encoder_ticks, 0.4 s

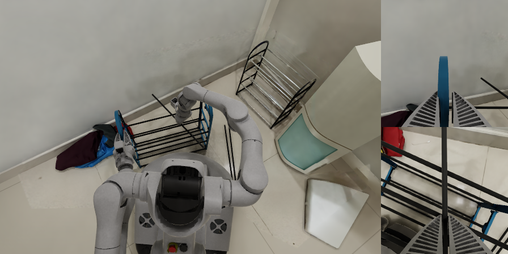R joints 33 -6 -102 -63 116 -63 -25, 518 69 361, 12 12 -99, 72 -69 0, 8. L joints 125 -3 -4 -163 -9 17 18, 331 360 539, 88 34 -34, 37 -93 0, 22. Camera -154 -24 1618, 46 2 -89, 8 -100 2
2427,1980,885,1332,3363,1329,1760,8,3469,2010,2000,196,1946,2237,2249,22

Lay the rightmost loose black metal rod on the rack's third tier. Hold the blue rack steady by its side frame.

2424,1982,884,1334,3361,1331,1761,0,3469,2010,2000,196,1946,2237,2249,0
